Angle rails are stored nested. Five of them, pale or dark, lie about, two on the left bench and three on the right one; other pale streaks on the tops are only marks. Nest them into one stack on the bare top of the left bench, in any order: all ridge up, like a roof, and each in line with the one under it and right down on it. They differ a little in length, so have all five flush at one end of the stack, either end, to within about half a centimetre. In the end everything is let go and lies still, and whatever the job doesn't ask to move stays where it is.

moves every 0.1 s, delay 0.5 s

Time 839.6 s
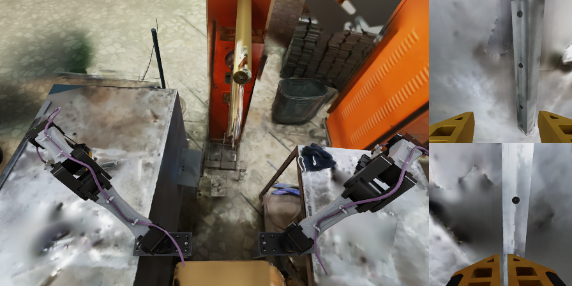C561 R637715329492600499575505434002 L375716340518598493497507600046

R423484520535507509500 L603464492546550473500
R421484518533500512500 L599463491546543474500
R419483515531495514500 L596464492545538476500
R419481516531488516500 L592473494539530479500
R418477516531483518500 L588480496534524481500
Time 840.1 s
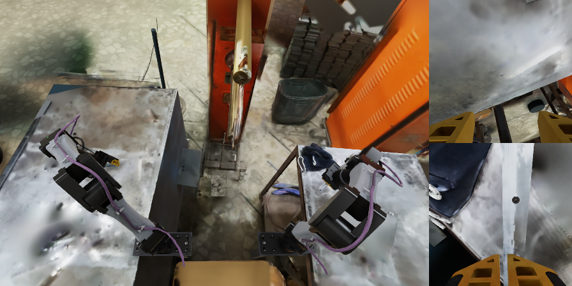C561 R603713327497595531565525428002 L407708334548588506550467580046

R416471519531477520500 L581489493524519484500
R413465520532472522500 L573496492518516486500
R409459518531467525500 L552496496513510490500
R406454515531464528500 L533494500510505492500
R405456509525463529500 L516489507509500494500
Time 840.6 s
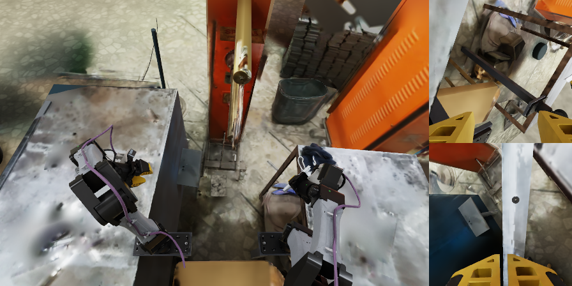C561 R568712326478579557565556448002 L443704327574567509562428531046

R406459502520463530500 L509487507508498495500
R411465497513465529500 L508486506507498495500
R415466494509467529500 L508486505506498495500
R418468493505469527500 L508486505506498495500
R419468492502470527500 L508486504506498495500
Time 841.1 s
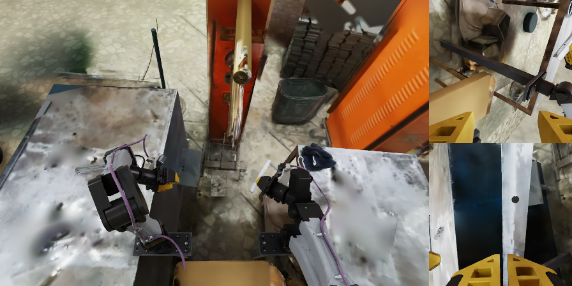C561 R532709326433553552558581492002 L462707323580560500559421514046

R417469497501471525500 L507488504505499496500
R415474500501472523500 L505491502503499497500
R429476501503478519500 L504495501
R445478500505483516500 L502497500
R469476501506490513500 L501498499
